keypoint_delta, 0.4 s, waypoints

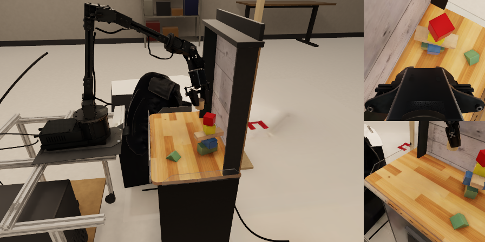R 60 325 686, 22 90 -36, -82 -3 -58, 28. Camera 466, 0 50 86, 100 0 0

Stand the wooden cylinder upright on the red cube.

R497459452507501520537502517
